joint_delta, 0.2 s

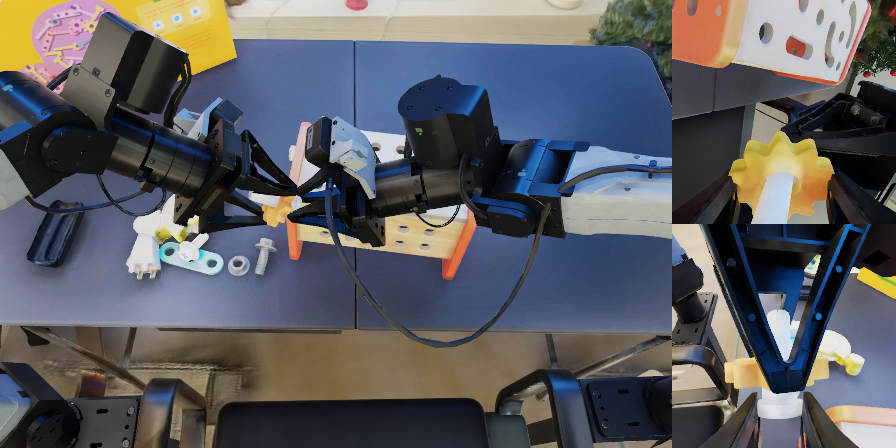R joints 59 99 71 2 -24 -12, 202 75 213, 7 91 -40, 100 -7 1, 25. L joints -39 78 69 -45 38 -62, 202 107 226, -2 -77 -64, 20 -63 75, 51. Camera -71 52 670, 48 -3 -88, -4 -100 1

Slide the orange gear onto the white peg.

R498502499505496500475 L500496492497494498495
